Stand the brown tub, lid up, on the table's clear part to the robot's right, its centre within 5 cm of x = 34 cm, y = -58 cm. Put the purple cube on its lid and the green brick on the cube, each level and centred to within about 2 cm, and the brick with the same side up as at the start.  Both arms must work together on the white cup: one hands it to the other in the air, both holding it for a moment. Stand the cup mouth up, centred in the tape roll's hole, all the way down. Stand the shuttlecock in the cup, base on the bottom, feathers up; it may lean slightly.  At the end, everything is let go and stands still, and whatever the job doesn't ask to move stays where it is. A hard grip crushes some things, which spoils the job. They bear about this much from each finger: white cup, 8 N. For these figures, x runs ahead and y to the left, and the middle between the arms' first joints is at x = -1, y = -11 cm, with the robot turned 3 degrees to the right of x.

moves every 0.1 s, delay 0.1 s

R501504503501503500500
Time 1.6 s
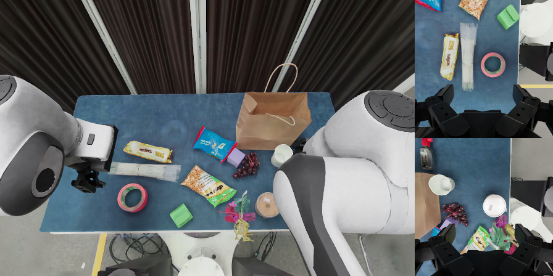C566 R558642283499600499497499400085e553557166 L437639292500600502494502400085e429557172

R503508506501507501500
R505518512501514501500
R508528517500520502500
R509537521499525503500
R509543524498527504500
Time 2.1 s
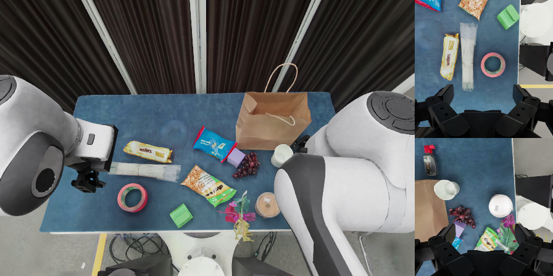C566 R560645288499600503481503402085e553556169 L437639292500600502494502400085e429557172

R509545525498528504500
R509545526498528504500
R508544525498528504500
R508543525498529504500
R508542525499529503500
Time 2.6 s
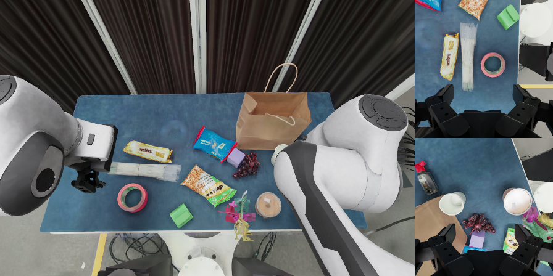C566 R564658297496600505449502414085e552551184 L437639292500600502494502400085e429557172

R508541526499529503500
R508540527499528503500
R508540527499528504500
R508540528500528504500
R508540530500528503500
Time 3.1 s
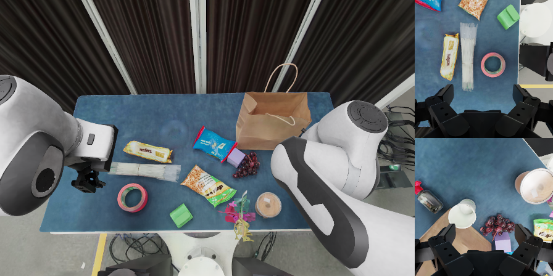C566 R568670305495600509423502437085e553549199 L437639292500600502494502400085e429557172

R508540530500528503500
R507538528500526503500
R505532523500520503500
R504528520499517503500
R503524518499515502500
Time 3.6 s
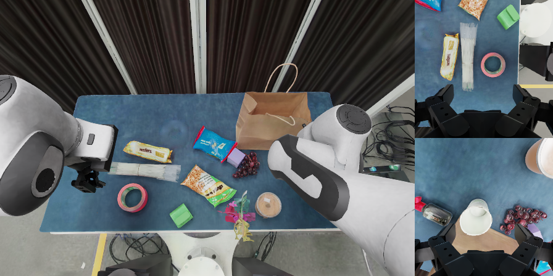C566 R571681313497599512408502461085e556549213 L437639292500600502494502400085e429557172

R503521516500514502500
R502519514500512502500
R502518512500510501500
R502515509499508501500
R501514509499507501500
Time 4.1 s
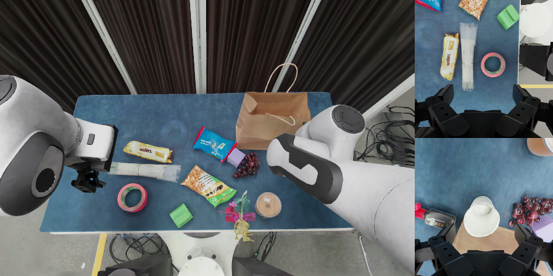C566 R572685316497599514403501474085e558550220 L437639292500600502494502400085e429557172

R502514509499507501500
R502515510500507501500
R502515509499506500500
R502513507499505500500
R501511506499503500500
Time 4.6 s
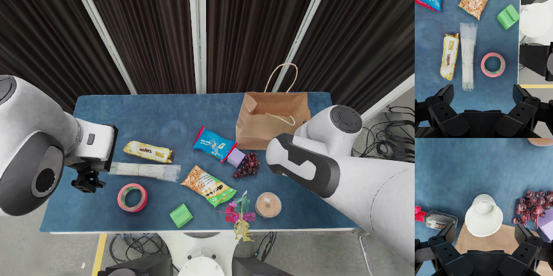C566 R573687318497599514402500481085e559551223 L437639292500600502494502400085e429557172

R501510505
R501509504
R501508504
R501508503
R500506503
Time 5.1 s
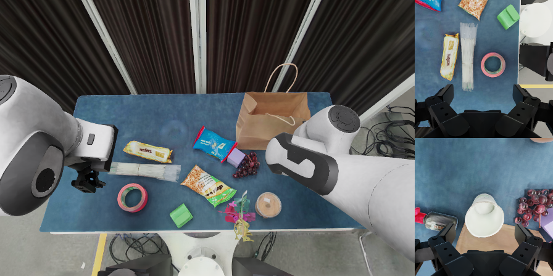C566 R573689319498599514402500482085e559552224 L437639292500600502494502400085e429557172

R500504502
hold
hold
R500497499
R500497499
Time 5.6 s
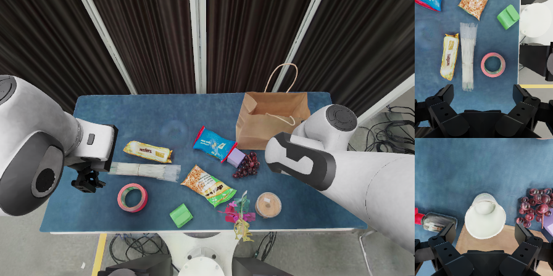C566 R573690320498599514402500482085e560552227 L437639292500600502494502400085e429557172

R500498498
R500498498
R500498498
R500498498
R500498498
R500498498
R500498498
R500498498
R500498498
R500498498
R500498498
R500498498
R500499498
R500499497
R500500497
R500500497
R500501497
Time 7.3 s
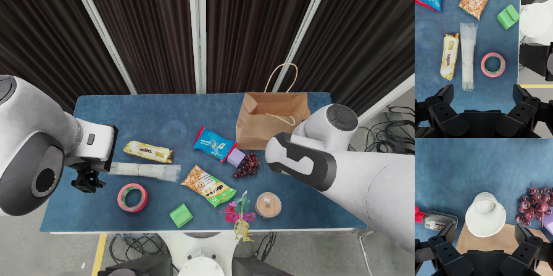C566 R573689320498599514402500482085e560552226 L437639292500600502494502400085e429557172

R500500498
hold
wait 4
R500511502 L500500500499500500500
R500522504 L500500500497500500500
R500535506
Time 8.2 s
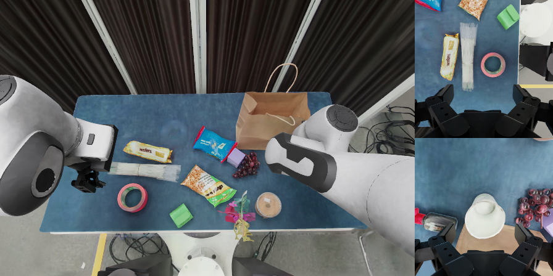C566 R573690319498599513402500482085e560553227 L437639292500600502494502400085e429557172

R500547511
R500550513
R500548513
R500536514
R500523515
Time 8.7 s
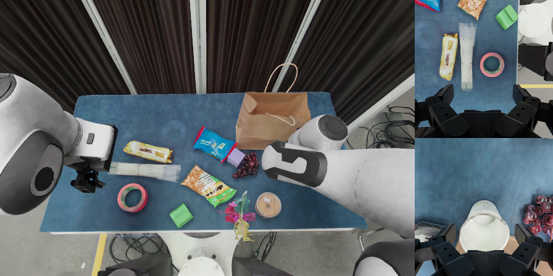C566 R573701318498599513402500482085e562555234 L437639291500600501494501400085e429557172

R501514516
R501510516
R501509515501500500481 L508506502500499497500
R501510513501500500481 L515511504500498494500
R500511511500500500483 L527520507501496489500
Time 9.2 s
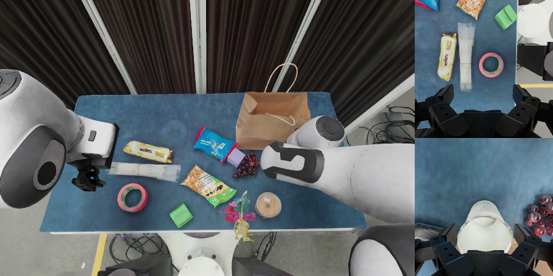C566 R573702320498599514402500482068e563557237 L438640292501600499495499400085e429555175

R500510508 L536527511501495485500
R499509504 L538531512501495483500
R499508502 L539534511501495481500
R499509500 L539535511501495479500
R499508500 L531529508502496481500
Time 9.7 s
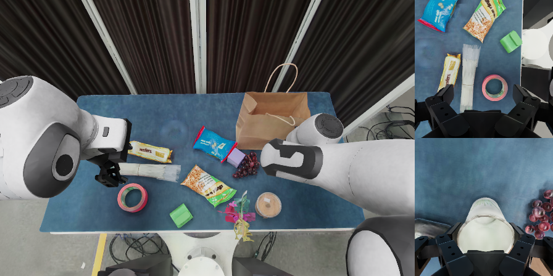C566 R573703322498599514402500482066e563558239 L451649297521598499501498400085e427553183

R498500496 L530528507502496479500
R497490492 L531527508503496477500
R495476485 L530525507504496477500
R492463477 L526524506504497479500
R490453471 L522522505503497481500
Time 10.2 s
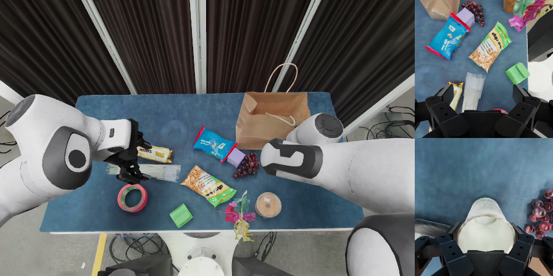C566 R573702322498599513402500482066e562557236 L462657300547588501506498400085e423550192

R482448464 L520519504503497482500
R475448457 L519517505504497482500
R469451453 L518517504504497482500
R461458454 L517517504504498483500
R456465457 L516518503504498483500
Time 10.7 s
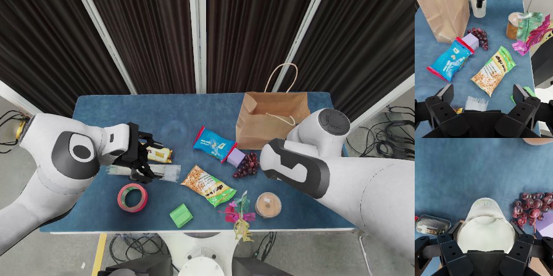C566 R567688315498599513402501481066e557551222 L470662303567574505509498400085e422549202

R453471461 L516518503504498483500
R451478468 L516516502503498483500
R450482475 L516515502503498483500
R450486480 L516514504503498483500
R464489482 L511510504503498487500
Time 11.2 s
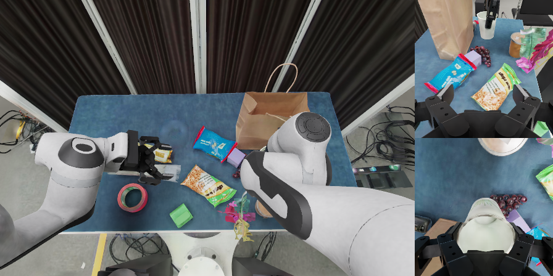C566 R549681310498599514402501481066e552549211 L476668304582557509512499401085e424549213

R465491485 L510510505503498488500
R464491489 L512509506503498486500
R458490492 L514510506504498484500
R466490493 L511510504503499488500
R464491495 L510513504503499489500
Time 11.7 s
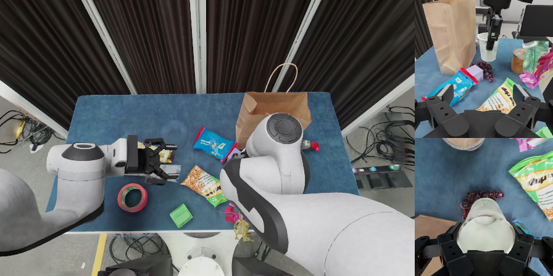C566 R534680310498599514402500481066e550549209 L481670305591541512514499401085e428550225

R463493497 L512512505503498487500
R458494499 L514511506504497484500
R467497498 L509511504503498488500
R467499499 L507512504503498489500
R471501500 L506510505503498490500
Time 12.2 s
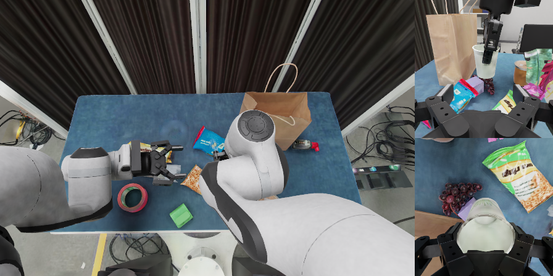C566 R520677311497599516402500482066e548549210 L486674306596525513514498401085e434554238

R472501500 L506507506503497489500
R474501499 L505507505503497490500
R478501498 L505506504503497491500
R485501497 L504505502503498494500
R488501496 L504503502502498495500
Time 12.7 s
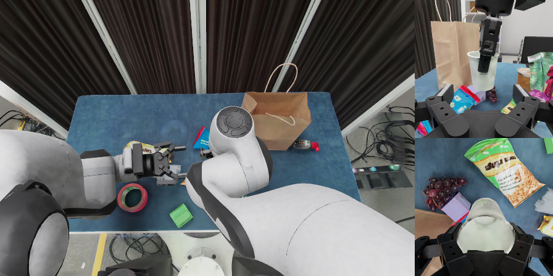C566 R511677313497599515402499482066e547550214 L487676308598514515516499401085e439559248

R491501496 L504502502502498495500
R491501496 L504500502502498495500
R490500495 L504501501503498495500
R490500495 L504502501503498495500
R490500495 L504502501502498495500
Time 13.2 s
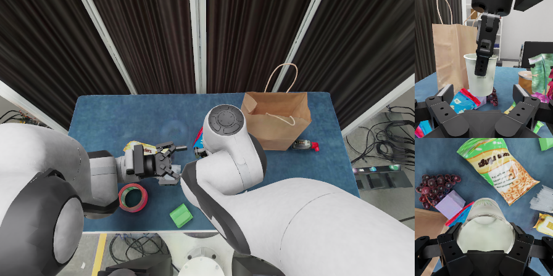C566 R507677314496599515402499482066e547550216 L488677308598508516516499401085e440562252

R493500494 L504502501502498497500
R496501494 L503501501502498498500
R499501494 L502499501
R500501493 L501498500
R501500493 L501498500
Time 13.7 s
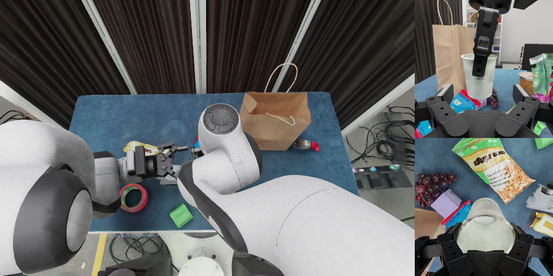C566 R505677314496599515402499482066e546550217 L489678308598506516516499401085e441563254

R501500493 L501498500
R501500494 L501498499
R501499496 L501499498
R501498498 L500499497
R502498499 L500500497
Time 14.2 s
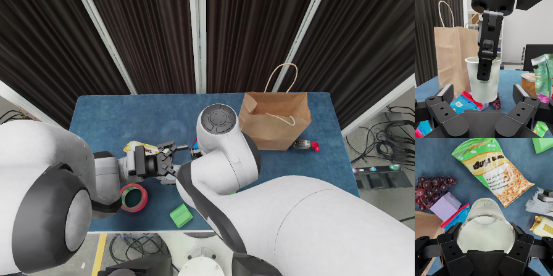C566 R505678313497599513402500482066e546550217 L490677309598505517517500402085e441563254

R503498500 L499500497
R503498500 L499499498
R503498500
R503498500
R503498500
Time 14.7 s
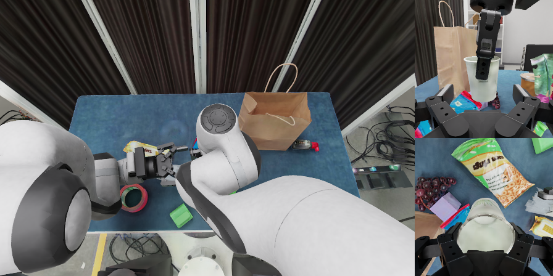C566 R505678313497599513402500482066e546550217 L489678308598505518518500402085e441563254

R502498500
R501498499
R501498499
R501498499
hold
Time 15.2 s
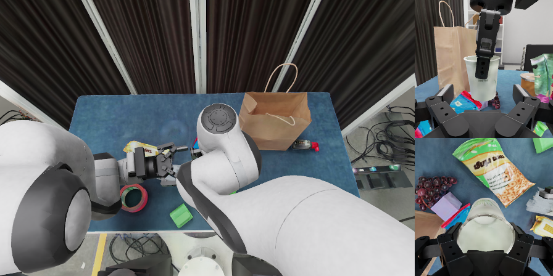C566 R505677313497599513402500482066e546550217 L489678308598505518518500402085e441563254

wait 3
R500501499
R500501499
R500501499
R500501499
R500501499
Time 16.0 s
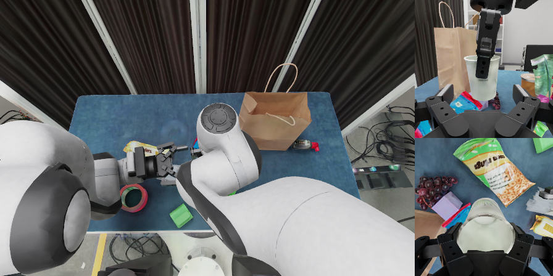C566 R506677313498599513402500482066e546550216 L489677309598505518518501402085e441563254

R500501499
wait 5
L508502501500500499500
L516502503500500498500
L530503506
L542505507500501497500
L547507508
L547509509
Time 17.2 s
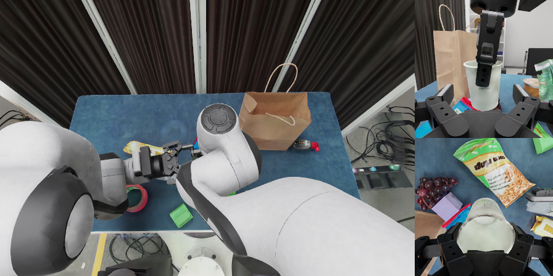C566 R506677313498599513402500482066e546550216 L498676309598501519519500402085e443563254

L538511510
L529512510
L518512509
L511513508
L508513508498501501480
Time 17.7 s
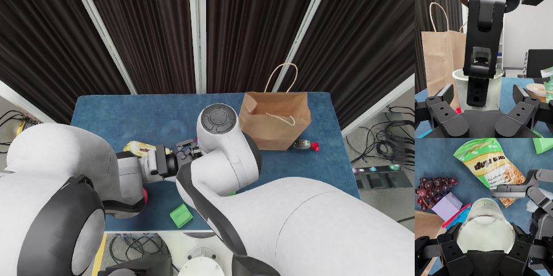C566 R506677313498599513402500482066e546550216 L506675310598501518518501402085e446564253

L507513507498501500480
L507513507498501500482
R498499501 L509511504
R498499501 L509510503
R497499501 L508509502
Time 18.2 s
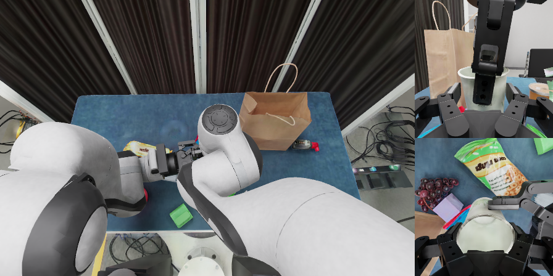C566 R507678312498599513402500482066e546550216 L507676312598501519519501402065e447565254

R496499501 L506509502
R496499500 L504507501
R498499500 L502503501
L499499501
L497495502
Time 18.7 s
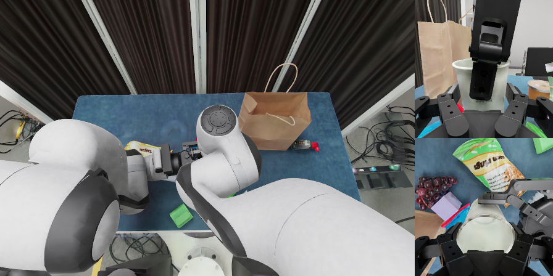C566 R505677312498599514402500481066e546550216 L509680312599502516516500401065e448567257

L496494502
L496494501
L496492501
L496489500
L497487500
L497485500
L497484499
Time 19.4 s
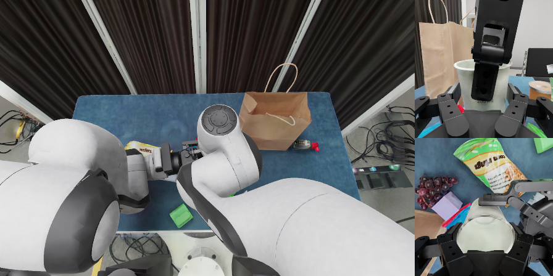C566 R506677313498599514402500482066e546550216 L509678312599501517517500401065e448567256

L496484498
R499502498 L496487497
R499503497 L495489496
R500503497 L495491496
R500503497 L495492496
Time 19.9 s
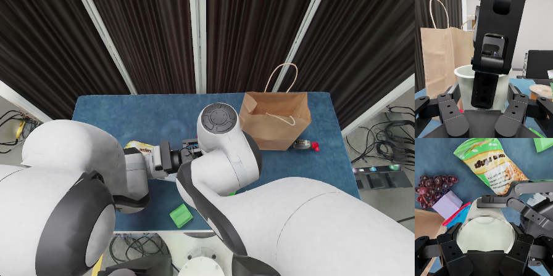C566 R506677313498599514402500482066e546550216 L509676313599501517517500401065e448565255

R500503498 L495492497
R500503498 L495492497
R500502498500501500510 L496492497
R501502499500501500510 L496493498
R501502499500501500509 L497495498
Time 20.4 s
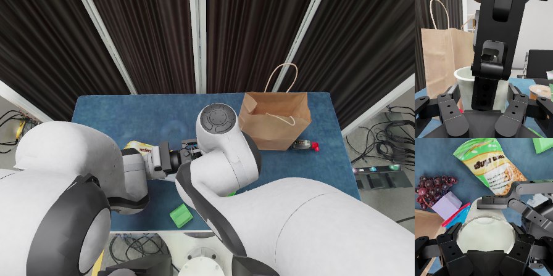C566 R505677312498599513402500481076e546550216 L508674313598501518518500402065e447564254

L499501497
L501504495
R500500502 L501505496
R500500502 L501505497
R500500503 L501504498
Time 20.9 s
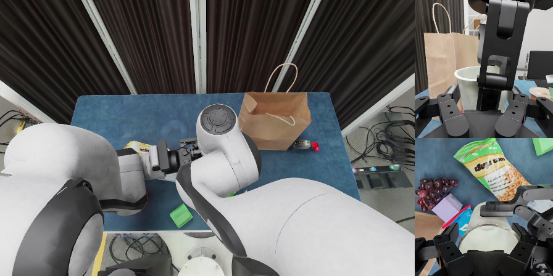C566 R506677312498599513402500482076e546550216 L508673312598501518518499402065e446563252

R500500503 L501504499
R500500502 L501504500
L501504501
L501504501
R501491500 L501504501
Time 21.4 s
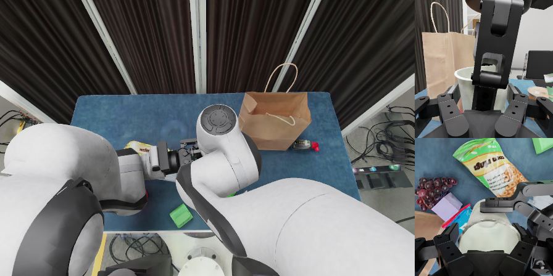C566 R505677312498599513402500482076e546550215 L508674312598501518518499402065e446563252

R501482498 L501503501
R501468496500500500509 L501508501
R502454494500499500509 L501511501
R502451493500498499508 L501512502
R501450493 L501517504
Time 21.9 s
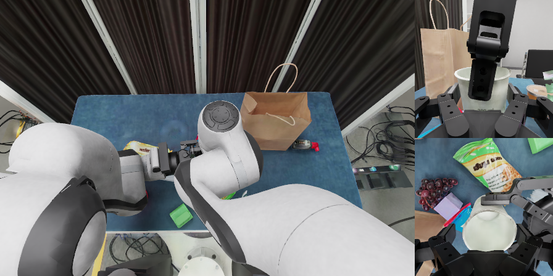C566 R506670312497599513401499484085e546549210 L508676311598503517518498402065e447564254

R500453492 L501520505
R503464490500494500500 L493516502
R507473488500491500500 L484510499
R513478485500486500500e500502466 L471504495
R517481480500483500500e501503462 L461499491
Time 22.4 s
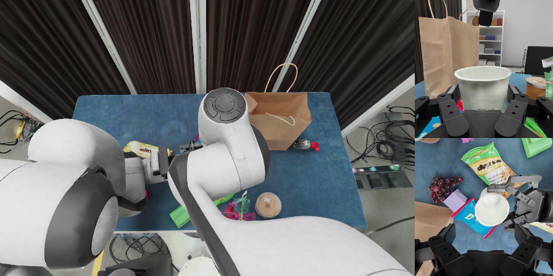C566 R507659311496599515402499479085e546549199 L505682309599503517517498401065e446567258

R521482477501482500500 L454495488
R524481475502482499500 L451494485
R525480474502481499500 L451494482
R522480473502481500500 L452493481502498500500
R515484477501485500500 L466493486
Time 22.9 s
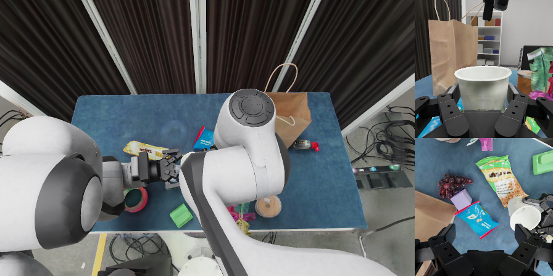C566 R515654306493599515409500459085e548550189 L487683305599503516516498401065e440568260

R514485477501485501500 L466492486
R514486476501484501500 L465490485
R516486475501482501500 L459490483
R512487478501485501500 L467490488502498499500
R513488477502485502500 L465490487502498499500
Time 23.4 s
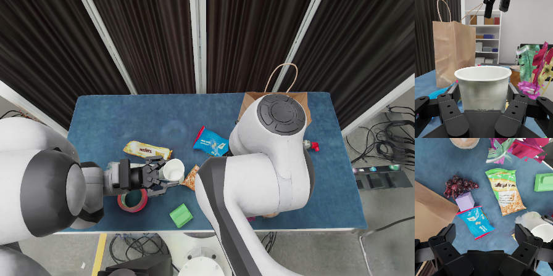C566 R522650301490598515417500444085e551552181 L473683299599504516516498401065e434567260

R513489476502484502500 L464491486502498499500
R516489474501481502500 L459491483503499499500
R512491477501485502500 L467492487503498498500
R512492477501485502500 L465493487502498498500
R512493477501484502500 L464495486
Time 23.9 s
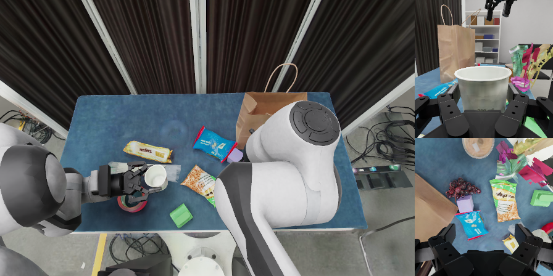C566 R528648296486598514428500431085e554554173 L460682294599504517517498401065e427567260

R515494475501481502500 L459496484
R512495478501485502500 L467497489
R513496478502484502500 L464499490
R515499476502483501500 L462501490
R517500474502480501500 L458503488502500500500
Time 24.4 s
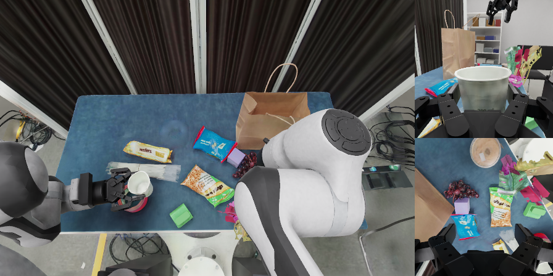C566 R533648291481597512441499419085e558556168 L448681288598503518518498402065e421568261

R522505471502477501500 L456511488
R526508469502474501500 L456519488
R519506474502480501500 L469517492
R518510475502479501500 L480519496
R518514475502476501500 L489519499
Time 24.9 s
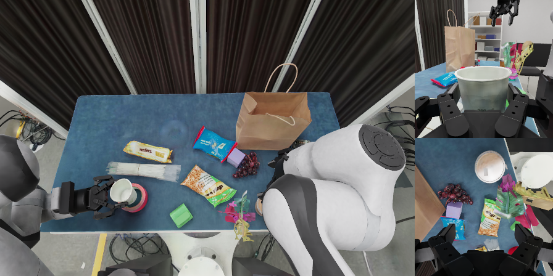C566 R542652283476597508461498408085e562559163 L434686284598504519520498402065e414573264

R518520475502472501500 L496513501502502499500
R517525476502471502500 L498507502503502499500
R514530479501470502500 L499502503503501499500
R511533483501470502500 L498499504
R507538489501470502500 L498498504
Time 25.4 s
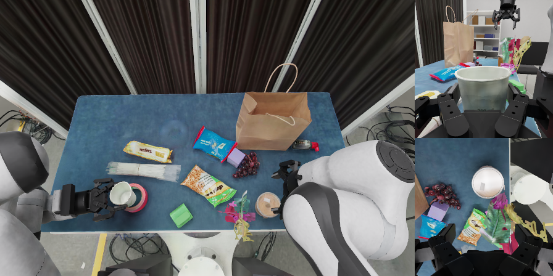C566 R548662276471596501494500400085e567559164 L433690283598504518518498402065e413578268

R506542494500470502500 L498498504
R505546496499470501500 L498499503
R505546498498472500500 L499500502
R506538500498477499500
R505532500498480498500
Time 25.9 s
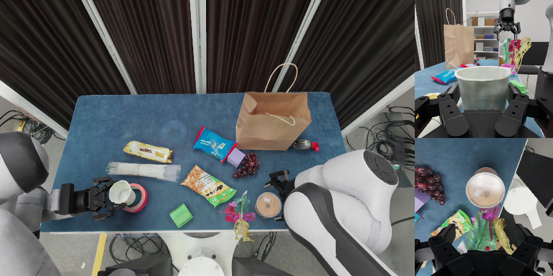C566 R549676273467594493525502403085e571555174 L433689284598503518518500402065e413578268

R505526501498483498500e494486545
R504521502498484498500e493489540
R503517504499486499500
R502514505499488500500
R501510506499491500500
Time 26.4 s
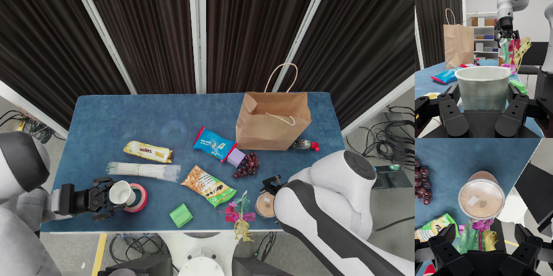C566 R549684271470594487541501409085e571552185 L433689284598503518518500402065e413578269

R501509507499492500500
R500508507499492501500
R500509507499492501500
R500509507498492501500
R501507507498494500500
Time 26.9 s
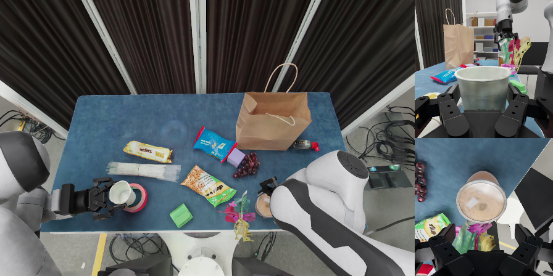C566 R549687270470594485547501412085e571551189 L433689284598503518518500402065e413578269

R501505508498495500500
R502503508499496500500
R501501508499497500500
R501500508
R501500508
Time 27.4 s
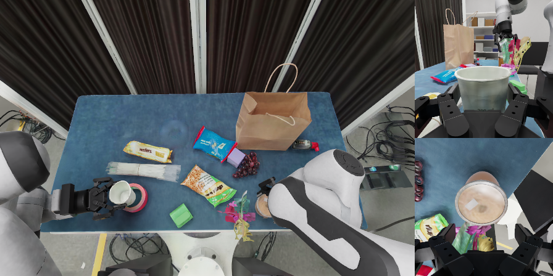C566 R549688270470594484549500413085e570550193 L433689284598503518518500402065e413578269

R501501506
R501501504
hold
hold
R500499498
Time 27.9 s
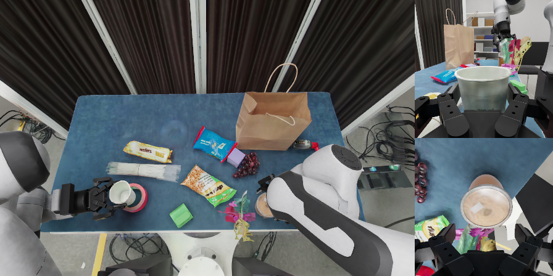C566 R549689273471594482550499414085e569550196 L433689284598503518518500402065e413578269

R499498498
R499498498
R499498499
R499498499
R499498499
R499498499
R499498499
R499498499
R499498499
R499498499
R499498499
R499498499
R499498499
hold
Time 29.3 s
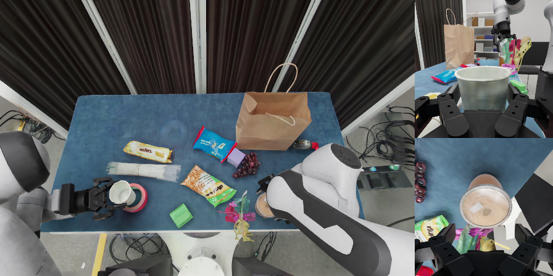C566 R549689272471594482551499414085e569550196 L433689284598503518518500402065e413578269

hold
hold
R501501498
R501502498
R501501498
